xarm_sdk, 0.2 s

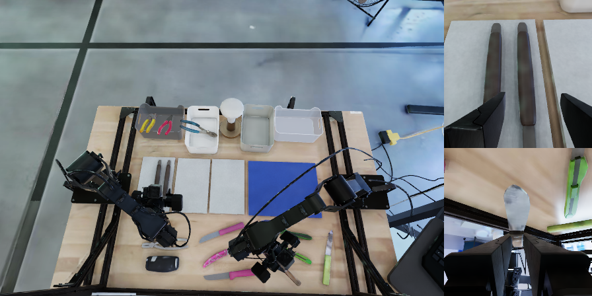R -275 -181 61, -51 -50 -70, 70 -71 0, 14. L -15 256 55, 76 -5 -65, -7 -100 -1, 44. Camera -290 25 1024, 43 1 -90, 2 -100 0
right.set_servo_cartesian([-274.6, -181.2, 61.1, 179.8, 45.7, 44.6])
right.set_gripper_position(153)
left.set_servo_cartesian([-14.8, 256.0, 54.9, -179.3, -49.8, -4.4])
left.set_gripper_position(470)

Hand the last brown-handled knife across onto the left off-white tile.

right.set_servo_cartesian([-257.6, -151.7, 66.8, 180.0, 46.1, 35.2])
right.set_gripper_position(0)
left.set_servo_cartesian([-25.8, 252.0, 66.1, -179.4, -49.3, -9.4])
left.set_gripper_position(479)
